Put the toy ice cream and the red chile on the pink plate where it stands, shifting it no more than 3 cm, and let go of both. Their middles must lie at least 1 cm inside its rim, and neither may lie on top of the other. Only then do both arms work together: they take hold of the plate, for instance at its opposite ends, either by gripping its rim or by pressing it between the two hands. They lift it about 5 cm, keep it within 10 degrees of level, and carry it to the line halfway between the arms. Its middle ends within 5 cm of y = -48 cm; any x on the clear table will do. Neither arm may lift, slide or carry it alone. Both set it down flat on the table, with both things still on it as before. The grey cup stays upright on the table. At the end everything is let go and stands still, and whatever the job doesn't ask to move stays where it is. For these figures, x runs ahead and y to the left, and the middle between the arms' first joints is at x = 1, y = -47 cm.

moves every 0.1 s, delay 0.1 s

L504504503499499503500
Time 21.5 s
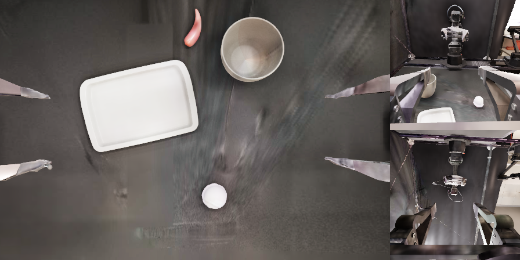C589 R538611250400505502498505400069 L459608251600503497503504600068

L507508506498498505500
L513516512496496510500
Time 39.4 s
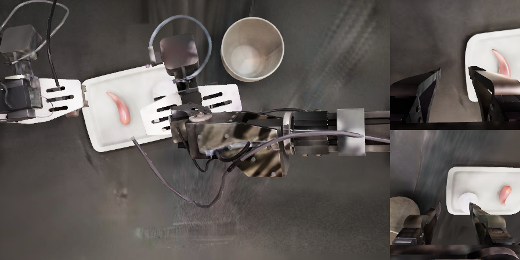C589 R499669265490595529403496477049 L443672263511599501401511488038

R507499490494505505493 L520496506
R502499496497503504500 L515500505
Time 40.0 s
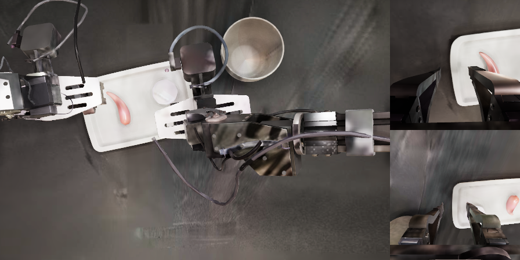C589 R502675261488597523402492483041 L449674264511599501401511488038

R498498504 L502505502
R499497504 L499504502
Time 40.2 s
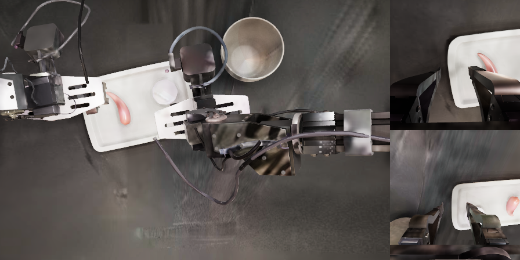C589 R501677261488597523402491483041 L450675264512599501401512488038

R499497504 L498506501
R498497504 L499507501
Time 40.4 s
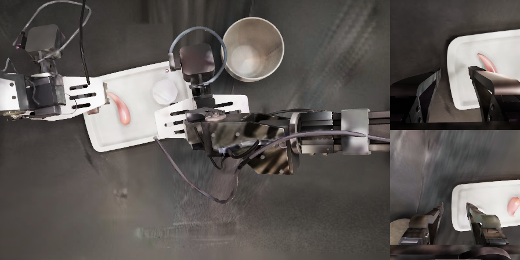C589 R501677261488597523402491483041 L450676264512599501401512488038

R498498504 L498507502
R499496504 L498503501
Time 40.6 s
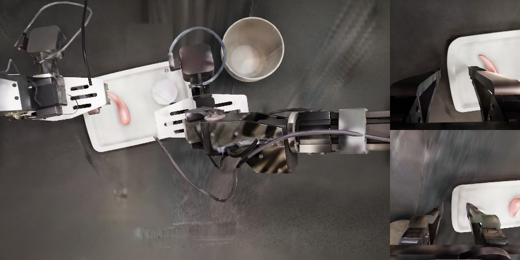C589 R501679262488597523402491483041 L450678264512599501401512488038

R499494504 L499500502
R499491503 L498499502
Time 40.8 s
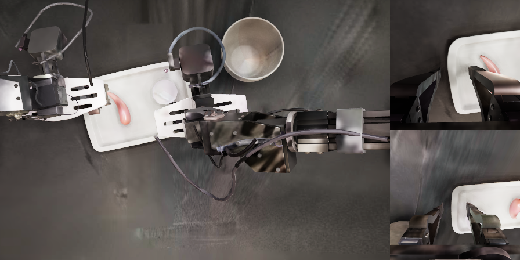C589 R501679262488597523402491483041 L450678264512599501401512488038

R500492503 L499499501
R500492502 L499499502
R499491502 L499499502
R500492502 L499499502
R500491503 L498499501
R499491502 L499498502
R499491502 L499498502
R499491503 L499498502
R499491502 L499498502
R499491502 L499498502
R499490502 L499498502
R499491502 L499498501
R499493502500501501494 L497501501
R499494502500501501494 L495503501
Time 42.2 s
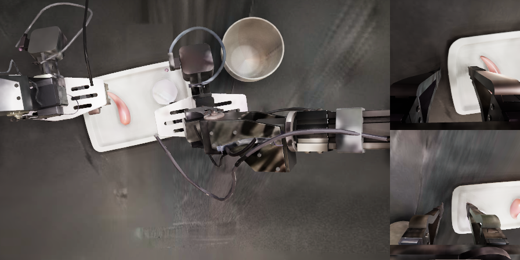C589 R501680262488597523402492483040 L450679264512599501401512488038

R499494503 L494504501
R498493503 L494504501
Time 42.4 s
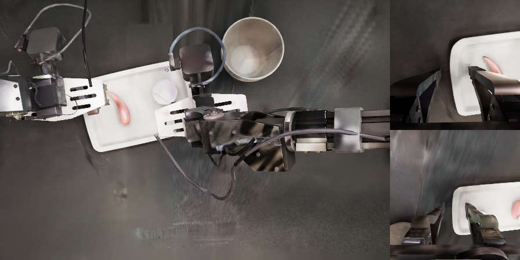C589 R501680262488597523402492483037 L449679264512599501401512488038

R498494503 L496503501
R498496504 L496503501
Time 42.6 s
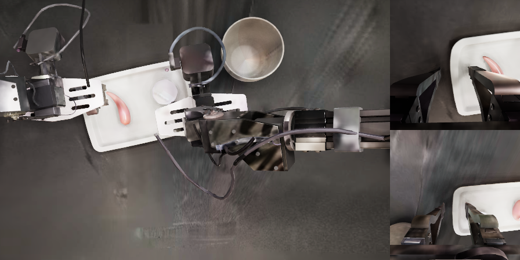C589 R501681262489597522402492483037 L449679264513599501402513488038

R499495503501501502464 L496504501500499501462
R499494503501501502464 L496504501500499501462
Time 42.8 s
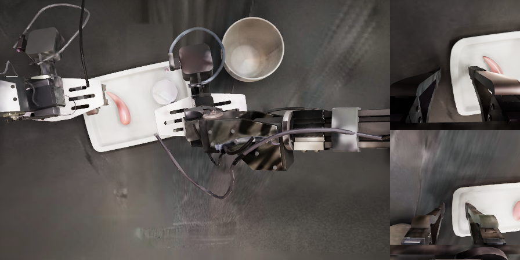C589 R501681262488597522402492483030 L449679264513599501402513488032

R500494502501500502478 L496504501500499501476
R502494502501500500482 L494504501499500502483
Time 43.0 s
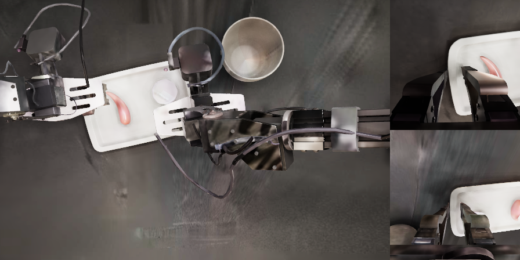C589 R500681262487597522402490484019 L450679264515599501402515487018

R501493502501500501482 L494504501499500502483
R502494503501501500483 L494504501500500502483
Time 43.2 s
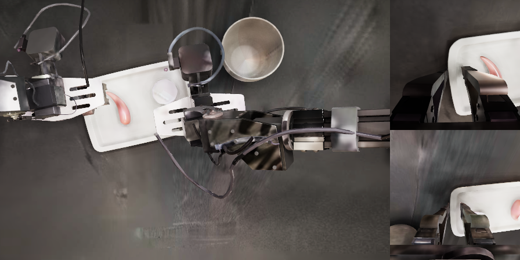C589 R500681262487597522402490484019 L450679264515599501402515487018

R502494503 L494504501
R502494502 L493504501
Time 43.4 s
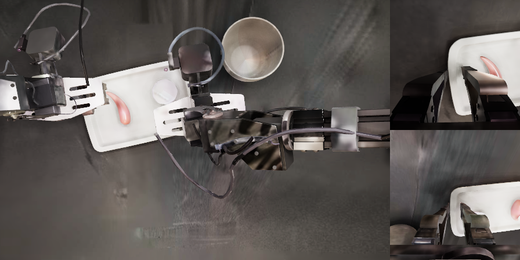C589 R500681262487597523402490484019 L450679264515599501402515487018

R502494502 L493504500
R502494502 L493504500
R502494503 L493504501
R502494502 L493504501
R502494502 L493504501
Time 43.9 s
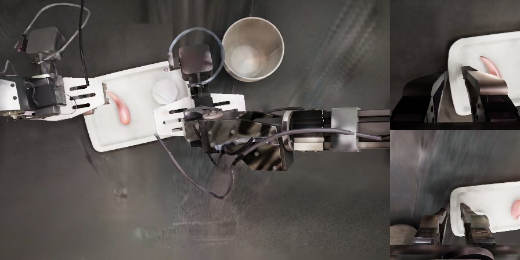C589 R500681262487596523402491484019 L450679264515599501402515487018

R502495502 L493504500
R501495502 L493504500
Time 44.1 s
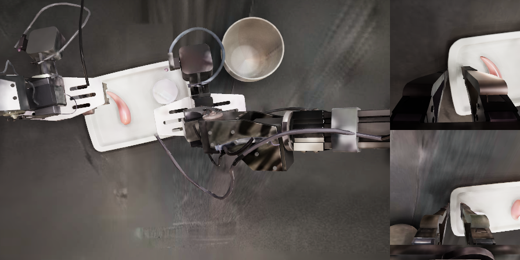C589 R500681262487596523402491484019 L450679264515599501402515487018

R501495502 L494504500
R501495502 L492504500
R501495502 L492504500
R501495502 L493504500
R501495502 L493504500
R500496501 L492504500
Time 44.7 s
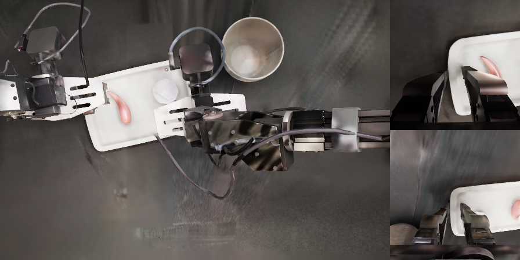C589 R501681263488596523402491484019 L451679265515599501402515487018

R500497501 L492504500
R500497501 L492504500
R500497501 L492504500
R500497501 L492504500
R500496501 L492504500
R500496501 L492504499
R499496501 L492504499
R500496501 L492504500
R500497501 L491504499500500503490
R500497501 L492504499
R496484501 L497496501
R492470503 L500489501500500503490
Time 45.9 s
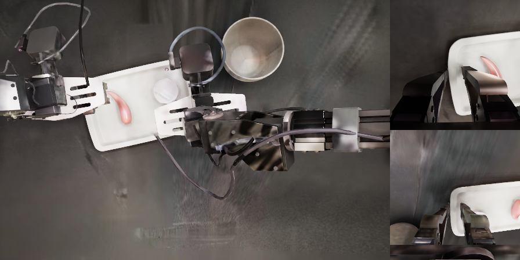C589 R501681263488596524402492484019 L451679265516599501402516487018

R492464502 L500481501
R492463501499499503490 L498477501
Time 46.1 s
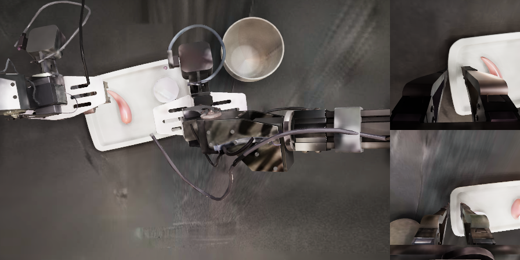C589 R501677263490597524401494485018 L451677265514599501402514486019

R494461500500499504490 L499473499
R496458498500499504490 L500469498
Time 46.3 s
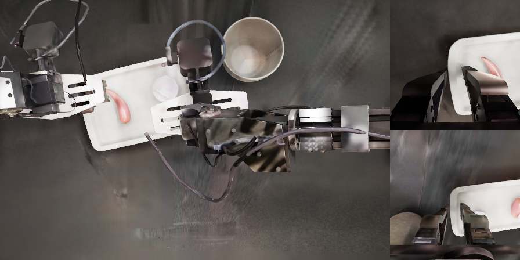C589 R501673263491597523401494485018 L451673265514599501402514486019

R508467490500499504490 L509476490
R519479481500499504490 L519484482
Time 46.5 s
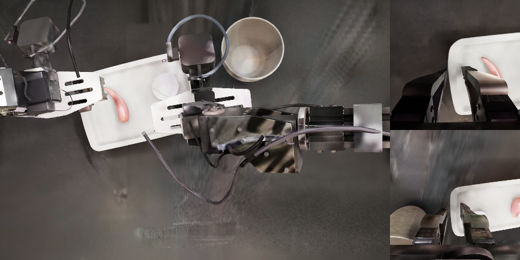C589 R502667263490597524401494485018 L452668265514599501402514486019

R516488482500498503490 L516492483
R518495479500498502490 L519497481
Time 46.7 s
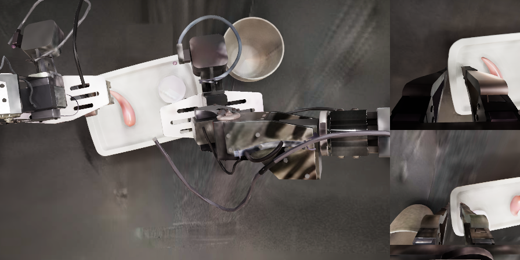C589 R506664261489597524401492486017 L456666262514599501402514485019

R523499477 L523498478
R521500477 L521499479
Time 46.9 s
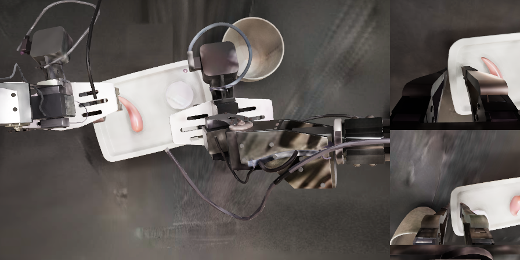C589 R509664258489596524401492485017 L459665259514599501402514485019

R522500475 L522499477
R526501475 L526499476
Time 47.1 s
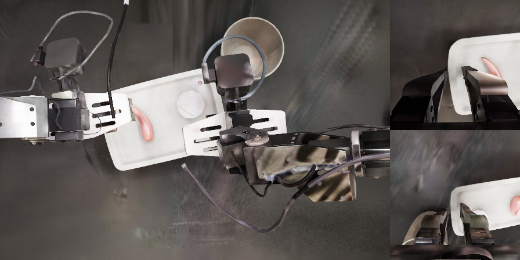C589 R514664254489596524401492485017 L464665256514599501402514485019

R522501477 L522498478
R522505476 L523500477
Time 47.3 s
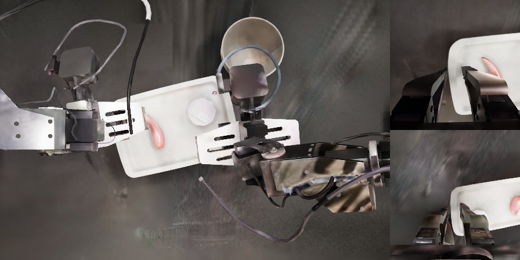C589 R519664251488596524401492485017 L468666252513599501402513485019

R525508475 L526503476
R518507480 L519502480
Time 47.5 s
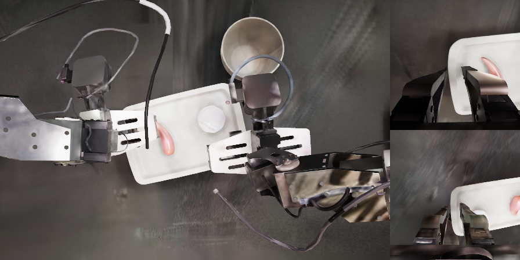C589 R523665248488596524401492486017 L473666249513599502402513485019

R510517487 L508511487
R506529492 L500523492
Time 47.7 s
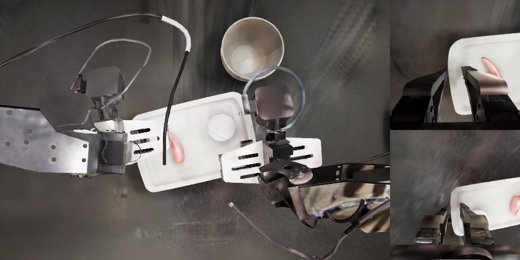C589 R526667245488596524401491486017 L476668246513599502402513485019

R504533493 L499526494
R501531494 L498524495
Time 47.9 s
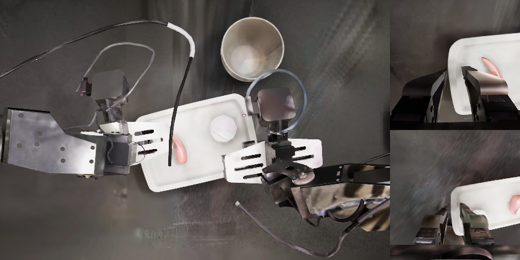C589 R527671244487596524402490486016 L477672246513599502402513485019

R501525495 L497517495
R501519495 L497511496
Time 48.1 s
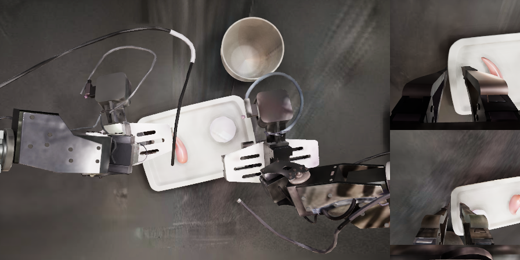C589 R527675244486596524402490486016 L477676246513599502402513485019

R501516495 L497507496
R501515495 L497506496
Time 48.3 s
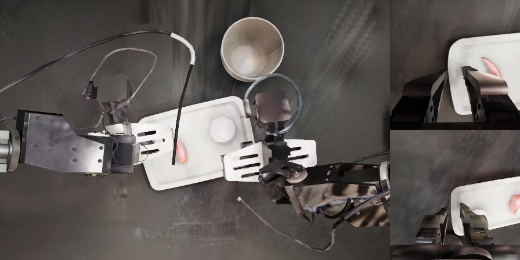C589 R527677244486596524402490486016 L477678246513599502402513485019

R501511495 L498503496
R501509495 L497503496
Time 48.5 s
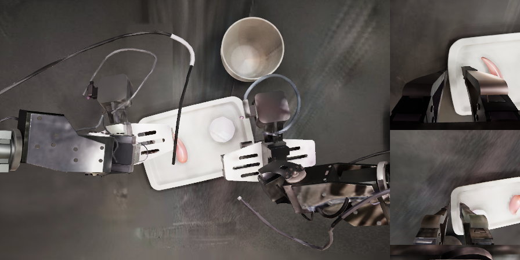C589 R527678244486596524402490486016 L477679246513599502402513485019

R498503494499498499523 L501495495500502500521
R496497494499498499523 L503490495500502500521
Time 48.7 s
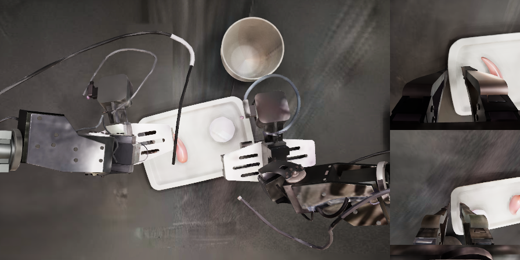C589 R527678244486596524402490486018 L477679246513599502402513485020

R495495494499499499518 L503489495500502501516
R492494493 L505486495
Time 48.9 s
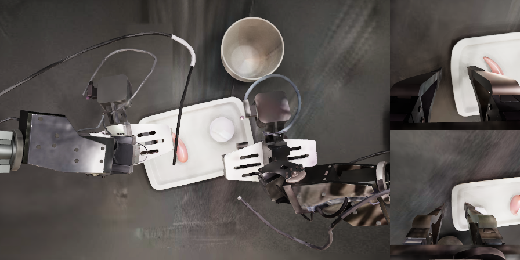C589 R528678244488596525401492486035 L476679246511599502402511486036

R492488494 L507480496
R492481493499498502500 L507473496499501497500
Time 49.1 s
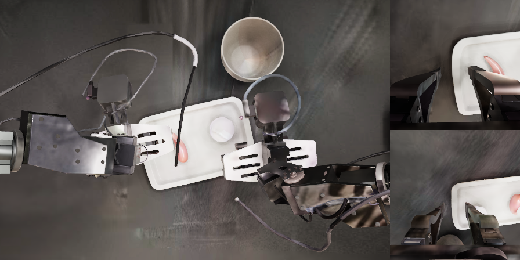C589 R528677244489596525401493486037 L476678246509600502401509486037

R495467493499498503500 L505459496499501496500
R498456494499498503500 L504446496499501496500
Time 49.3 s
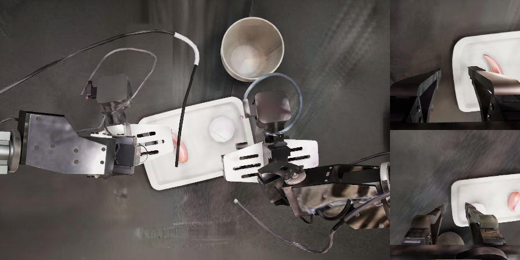C589 R528674244490596525401493486037 L475675245508600502401509486037

R507452495498498503500 L494443495499501496500
R515455496498498502500 L485444494500501496500
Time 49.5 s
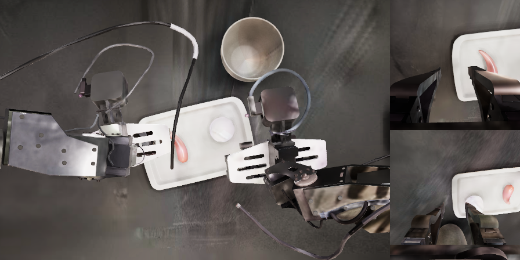C589 R529666245489596525401493486037 L475668245509600502401509486037

R515466496 L485456494500501496500
R512477495 L487467495500501497500
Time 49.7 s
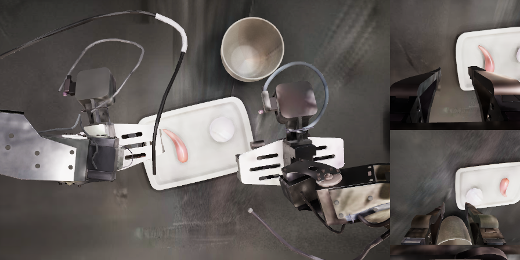C589 R532658245488596524401491486037 L472660245510600501401510486037

R506491494 L493481496
R502498493 L497488497
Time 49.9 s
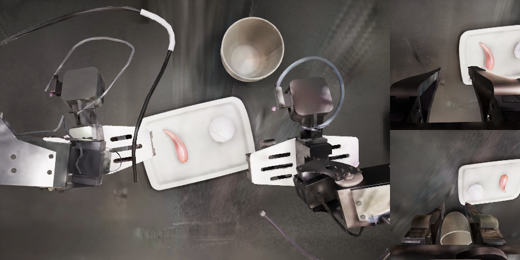C589 R535654245488596524401491486037 L470656244510599501401511487037

R499502494 L500492497
R497502493 L501493498
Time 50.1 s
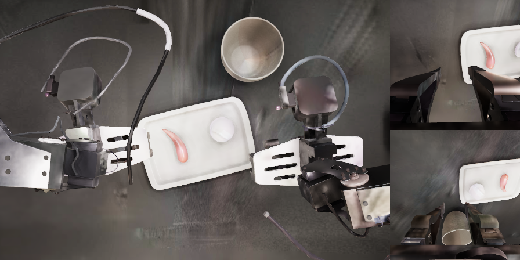C589 R535653245488596524401491486037 L469655244510599502401510487037

R497502493 L501493498
R497503494 L501492498
R497502494 L501493498
R497502494 L502493498
R497502494 L502493498
R497502494 L502492498
R497502494 L502493498
R497502495 L502493498
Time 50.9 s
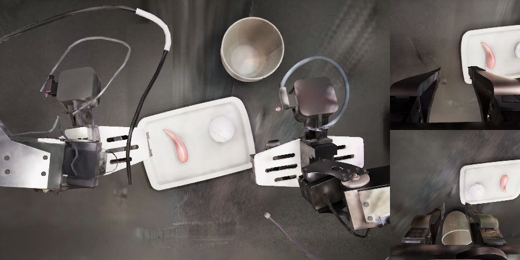C589 R535653245488596524401491486037 L469655244510599502401510487037

R498502497 L502492498
R498502498 L502492498
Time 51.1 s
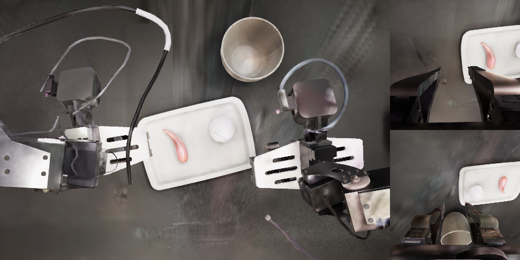C589 R535653244487596523402491485037 L469655244510599502401510487037

R499502499 L502493498
L502493498
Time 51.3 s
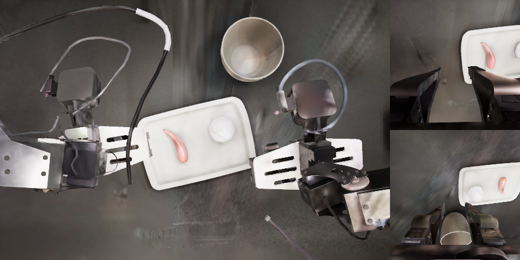C589 R535654244487596523402490485037 L469655244510599502401510487037

L502493498
L502493498
L502492498
L502493498
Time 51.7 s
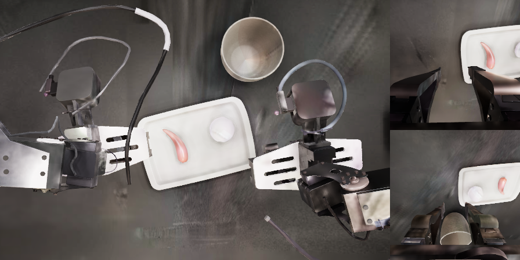C589 R535654244487596523402490484037 L469655244511599502401511487037

L501496498
L501497499
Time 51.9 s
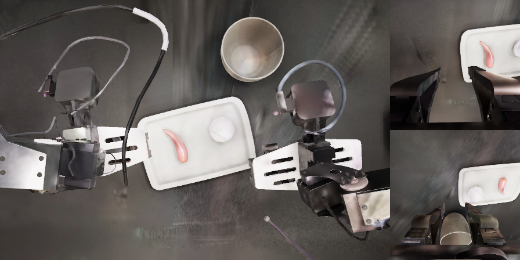C589 R535654244487596523402491484037 L469654244511599501401511487037

L501497499
L501497499
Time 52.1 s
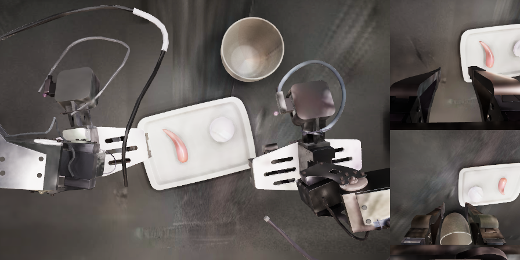C589 R535654244487596523402491484037 L469654244511599501401511487037

L501496499
L501497499
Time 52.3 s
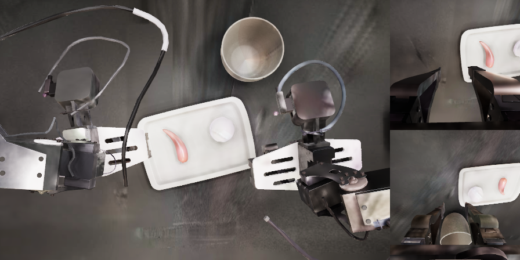C589 R535654244487596523402491484037 L469654244511599501401511487037

L501498499
L501498499
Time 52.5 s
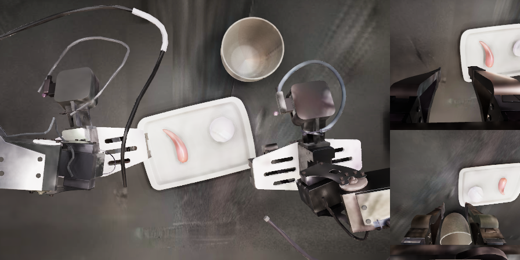C589 R535654244487596523402491484037 L469654244511599501402512487037

done
